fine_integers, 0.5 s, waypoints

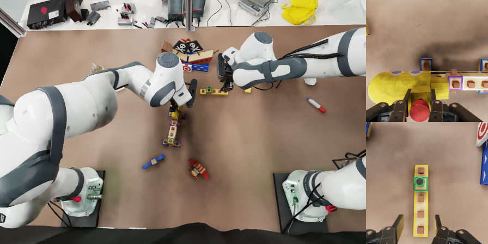R 504 -171 87, 0 26 -97, 100 -2 0, 50. L 366 72 132, -1 0 -100, -99 16 1, 31. Camera 10 0 946, 31 4 -95, 1 -100 -4
50416,-17083,8697,-21074,-20560,-2748,4997,36563,7169,13248,20316,-23874,-179,3099

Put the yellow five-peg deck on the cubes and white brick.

50414,-17082,8696,-21074,-20557,-2745,5037,35945,7492,11084,20169,-23866,-77,39
